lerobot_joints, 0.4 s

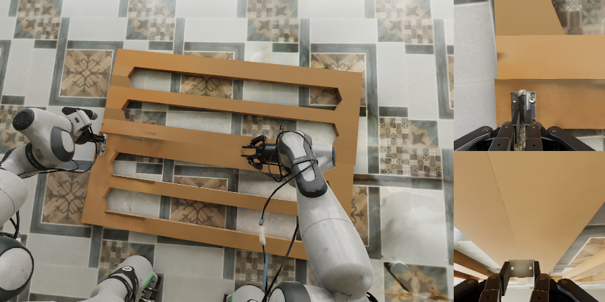R joints -20 41 18 -108 51 124 42, 590 -95 73, -5 79 -61, -100 -7 0, 33. L joints 24 26 6 -120 -5 146 29, 507 532 74, 0 0 -100, 7 -100 0, 12. Camera 477 -104 1003, 11 9 -99, 22 -97 -6
{"right_j1.pos": -19.8, "right_j2.pos": 40.8, "right_j3.pos": 18.2, "right_j4.pos": -107.6, "right_j5.pos": 50.8, "right_j6.pos": 124.1, "right_j7.pos": 42.4, "right_grip.pos": 37, "left_j1.pos": 24.3, "left_j2.pos": 26.5, "left_j3.pos": 5.9, "left_j4.pos": -119.5, "left_j5.pos": -4.7, "left_j6.pos": 145.5, "left_j7.pos": 28.6, "left_grip.pos": 14}

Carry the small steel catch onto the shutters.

{"right_j1.pos": -19.6, "right_j2.pos": 40.6, "right_j3.pos": 18.6, "right_j4.pos": -107.9, "right_j5.pos": 50.8, "right_j6.pos": 124.7, "right_j7.pos": 42.8, "right_grip.pos": 0, "left_j1.pos": 24.2, "left_j2.pos": 26.7, "left_j3.pos": 5.9, "left_j4.pos": -119.5, "left_j5.pos": -4.6, "left_j6.pos": 145.7, "left_j7.pos": 28.4, "left_grip.pos": 0}
